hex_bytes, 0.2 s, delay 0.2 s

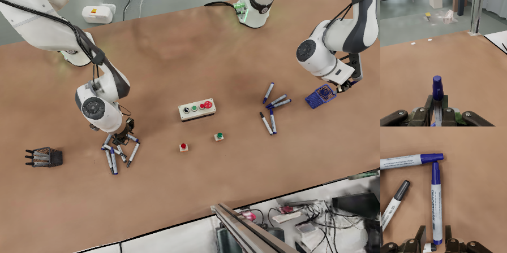R -294 898 210, 0 100 0, 47 0 88, 29. L 687 755 405, 83 55 -9, -11 1 -99, 15. Camera 951, 0 96 27, 100 0 0

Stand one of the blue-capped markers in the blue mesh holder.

80780884D800800800A9373A800870800800800FFD
